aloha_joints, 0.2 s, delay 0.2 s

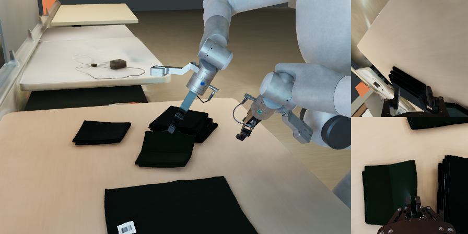R joints 67 36 -100 -102 131 -15 -69, 448 -107 68, 48 -7 -87, -34 -93 -12, 9. L joints -39 48 79 -116 81 -35 -15, 251 -27 88, 3 -73 -68, 53 59 -61, 50. Camera 635 941 545, -17 -91 -38, -98 19 0
[-0.686, 0.843, 1.387, -2.028, 1.422, -0.604, -0.255, 0.70, 1.173, 0.621, -1.739, -1.783, 2.288, -0.255, -1.212, 0.13]

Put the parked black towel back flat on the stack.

[-0.686, 0.843, 1.387, -2.028, 1.422, -0.604, -0.255, 0.71, 1.318, 0.795, -1.655, -2.026, 2.388, -0.230, -1.372, 0.00]
